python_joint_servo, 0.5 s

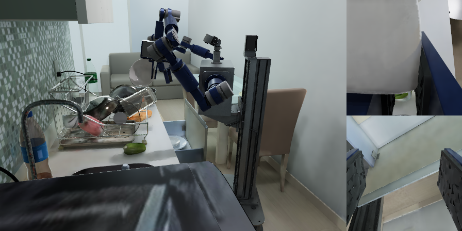R joints 18 59 9 -79 116 117 69, 317 -287 180, -24 3 -97, -21 -98 2, 47. L joints -57 75 -1 -81 -136 107 10, 321 198 309, 15 -1 -99, -98 -10 -15, 9. Camera 37 1488 573, 13 -93 -34, -99 -14 0
right.servo_j([0.311, 1.029, 0.163, -1.379, 2.018, 2.048, 1.211])
right.gripper.move(0.047)
left.servo_j([-0.986, 1.306, -0.020, -1.422, -2.367, 1.872, 0.168])
left.gripper.move(0.009)

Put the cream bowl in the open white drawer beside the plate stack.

right.servo_j([0.351, 1.362, 0.205, -0.904, 2.104, 2.191, 1.373])
right.gripper.move(0.046)
left.servo_j([-0.998, 1.489, -0.138, -1.485, -2.275, 1.749, 0.409])
left.gripper.move(0.000)
